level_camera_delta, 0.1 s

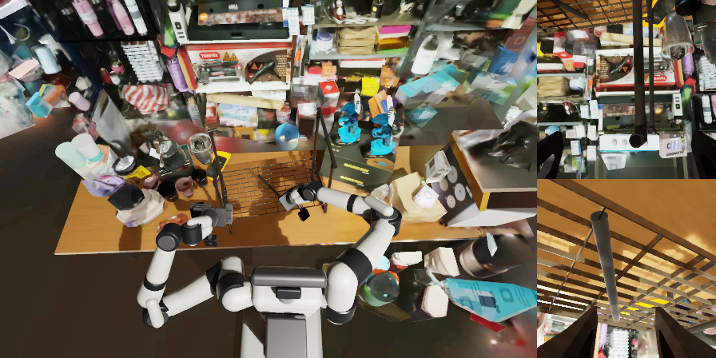R 46 1175 575, -31 88 35, -76 -1 -65, 39. L -209 912 428, 2 64 77, -100 -1 4, 89. Camera 1389, -2 86 50, 100 2 0

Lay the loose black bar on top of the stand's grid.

done
